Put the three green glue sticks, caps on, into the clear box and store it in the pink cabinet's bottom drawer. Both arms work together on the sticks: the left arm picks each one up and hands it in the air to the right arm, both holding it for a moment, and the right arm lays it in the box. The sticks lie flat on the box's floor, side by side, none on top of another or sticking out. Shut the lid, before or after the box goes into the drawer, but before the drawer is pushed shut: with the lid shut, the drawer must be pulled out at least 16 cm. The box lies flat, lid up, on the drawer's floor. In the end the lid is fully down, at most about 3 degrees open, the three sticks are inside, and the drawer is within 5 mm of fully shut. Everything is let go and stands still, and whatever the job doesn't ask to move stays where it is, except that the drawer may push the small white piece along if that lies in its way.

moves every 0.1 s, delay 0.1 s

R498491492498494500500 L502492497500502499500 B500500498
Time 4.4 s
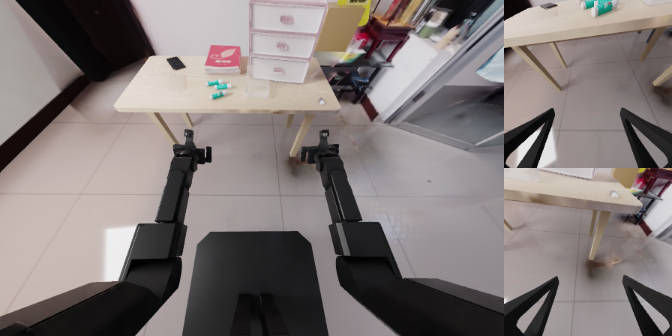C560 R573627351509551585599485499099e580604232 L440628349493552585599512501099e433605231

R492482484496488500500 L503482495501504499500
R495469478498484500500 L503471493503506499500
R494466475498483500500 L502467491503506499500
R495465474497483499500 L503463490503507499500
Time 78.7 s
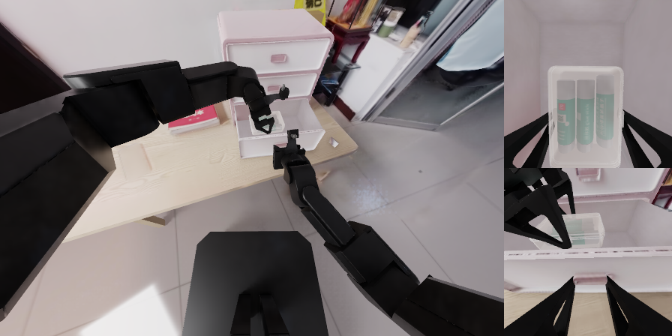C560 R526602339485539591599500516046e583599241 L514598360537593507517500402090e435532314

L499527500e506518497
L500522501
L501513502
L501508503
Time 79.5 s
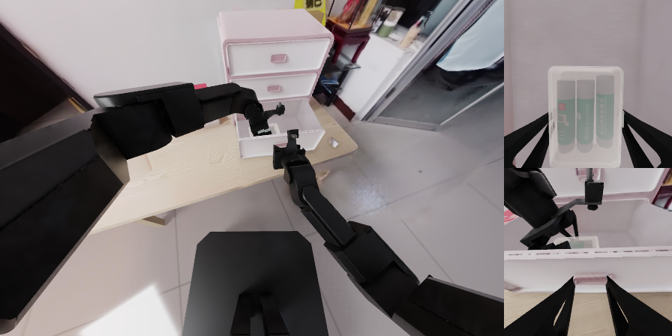C560 R526602339485539591599500516046e583599241 L514611359536593506518499402090e439539313

hold
L500499500501500500514
L500499500501500500510
L500499500500500500508
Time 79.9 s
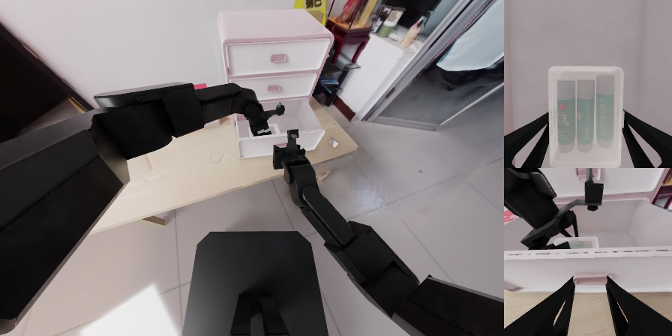C560 R526602339485539591599500516046e583599241 L513611360536593506518500402094e439539313

hold
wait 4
L499487500
L499474500
L500456501
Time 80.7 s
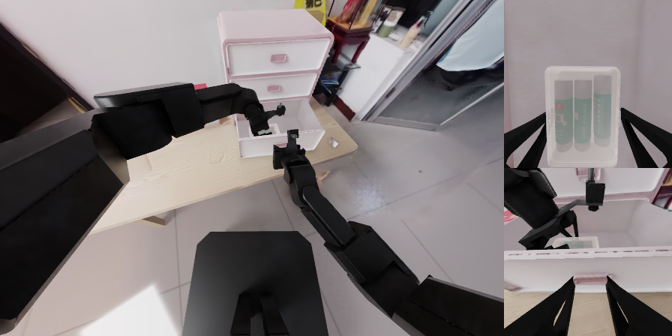C560 R526602339485539591599500516046e583599241 L514610358535594505517499402098e438538313

L499442506
L499437507503501499500
L500440505e488481501
L500450503e490486500
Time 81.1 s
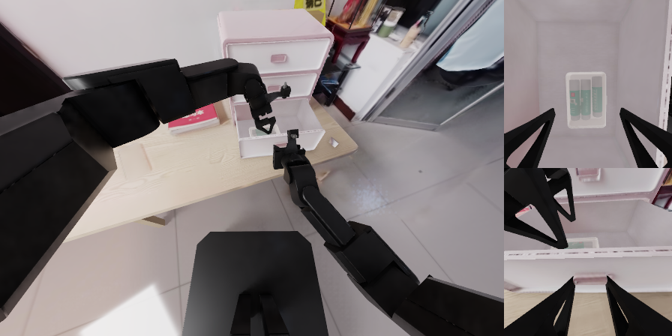C560 R526602339485539591599500516046e583599241 L514591358534594505516499401098e434531314

L501458502501499497500
L497476504
L497488504
L497497503
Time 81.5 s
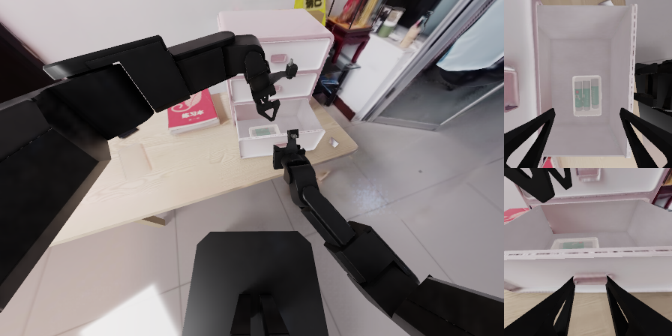C560 R526602339485539591599500516046e583599241 L515578359536593506516500401098e432527314

L497498502
L497499503
L497498503
L497498503
L497499502
L499499502
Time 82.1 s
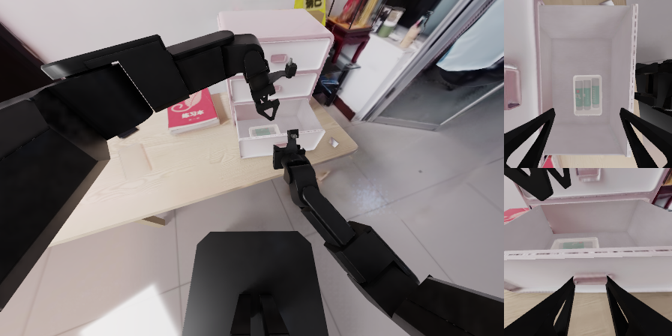C560 R526602339485539591599500516046e583599241 L514578359536593506517500401098e432527314

hold
hold
hold
hold
hold
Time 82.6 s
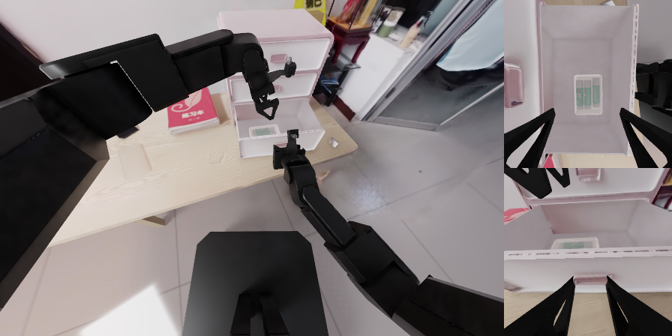C560 R526602339485539591599500516046e583599241 L514578359536593506517500401098e431526314

hold
R499500508 L492499496
R497500515 L484498494
R497500528 L470497489
R495500535 L464497486
R495501530 L471499486
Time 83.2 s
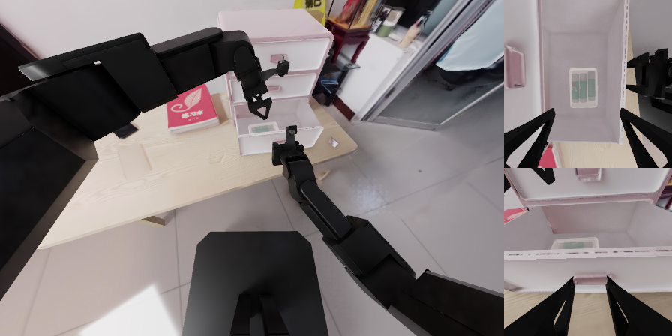C560 R526602344485539591599500516046e582598245 L506576357536593507518501402098e425526312

R495501532 L474500486
R494501537 L473501483e472494488
R495501536 L475502483e474493488
R495501536 L474504488
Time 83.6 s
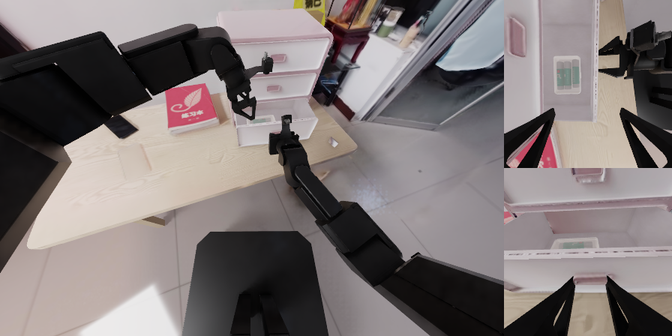C560 R523602356485539591599500516046e579597255 L496573353537593507518500402098e414525308

R494501537 L482501490
R495501535 L489501490
R495502534 L493502493
R495502536 L497503496
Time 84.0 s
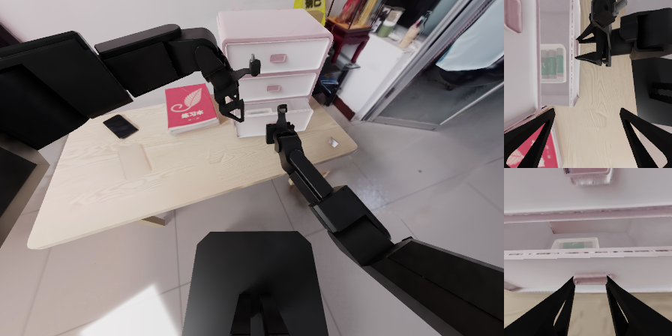C560 R521602368485538591599500516046e575594264 L489573351536593507518501402098e408523305

R495501534 L500503496e500493501
R496501527 L500503496e500492501
R497502519 L498503497
R498502517 L498504497
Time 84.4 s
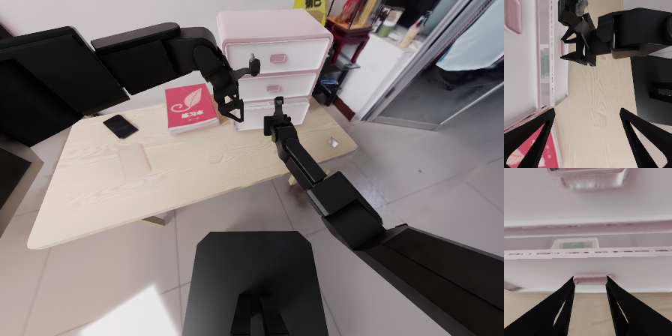C560 R520602378485538591599500516046e571591272 L489573351537593507517501402098e407521305

R498502516 L499505497
R498501516 L499504497
R498501511 L499503498
R499502506
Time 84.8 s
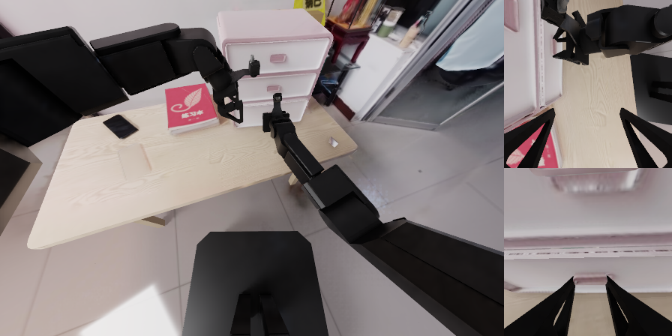C560 R519602382485538591599500516046e570589275 L489573350536593507517501401098e407521305

R499502504
R500502504
R499502504500500500530
R500502503500500500530
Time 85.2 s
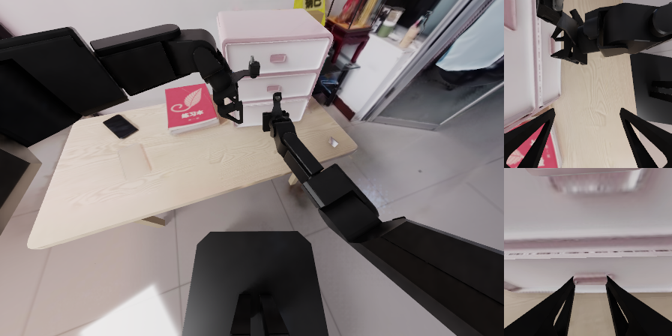C560 R519602383485538591599500516049e569589276 L489574350536593507517501401098e407521305

R501504502498501500523
R505510499497501499505
R505508500
R505508499
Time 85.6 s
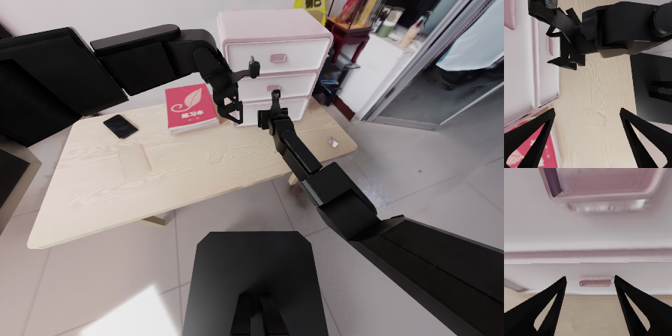C560 R517600384484537592599500517074e569589277 L489574350536593507517500401098e407521305

R504507499e498503496
R503507499
R503506499
R501503492
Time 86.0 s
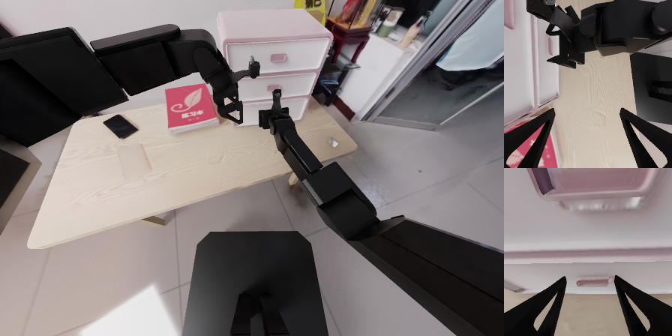C560 R519600384485538591599500516074e568589276 L489574350536593507517500401098e407521305

R500500486
R499498481
R501495482
R501493485
